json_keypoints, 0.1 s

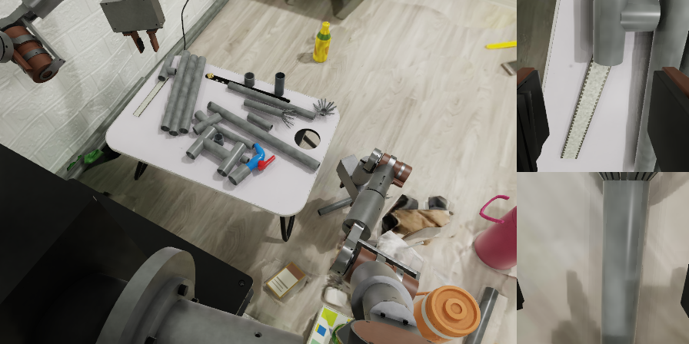R 587 -323 62, 17 5 -98, -60 -78 -14, 60. L 584 368 354, -8 -23 -97, 39 -90 18, 37. Camera -10 -325 1080, 45 25 -86, 48 -88 0
{"right": {"points": [566.2, -328.8, 180.0, 611.0, -291.5, 67.7, 562.6, -354.2, 56.1]}, "left": {"points": [593.8, 395.5, 470.1, 595.5, 342.3, 358.7, 573.1, 394.2, 348.4]}}

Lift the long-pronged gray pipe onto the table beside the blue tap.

{"right": {"points": [565.4, -328.1, 176.5, 609.0, -291.5, 63.8, 561.6, -353.3, 52.8]}, "left": {"points": [593.1, 397.0, 464.7, 594.0, 344.1, 353.4, 571.2, 394.8, 343.4]}}
